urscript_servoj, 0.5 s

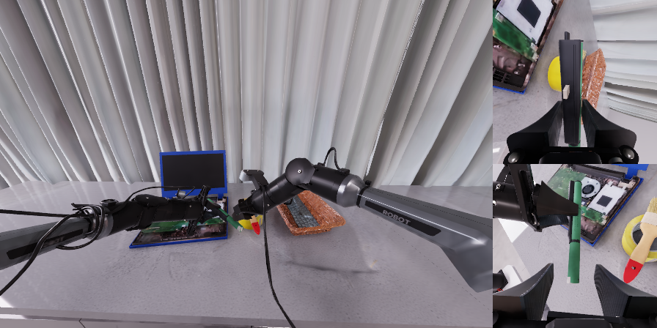R joints 30 97 -87 30 54 -19, 333 -5 178, 27 63 -73, 65 -68 -34, 49. L joints -12 92 -61 -75 32 -2, 399 90 140, 58 -64 -50, 35 -36 87, 23. Camera 1 -14 472, 93 -1 -37, -2 -100 0
servoj([0.5253, 1.6848, -1.5129, 0.5317, 0.9389, -0.3379]) # right
rq_move(130) # right
servoj([-0.2179, 1.6100, -1.0689, -1.3071, 0.5544, -0.0434]) # left
rq_move(197) # left

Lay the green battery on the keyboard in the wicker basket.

servoj([0.5899, 1.9234, -1.7354, 0.5253, 0.8977, -0.2637]) # right
rq_move(161) # right
servoj([-0.2179, 1.6100, -1.0689, -1.3071, 0.5548, -0.0468]) # left
rq_move(255) # left
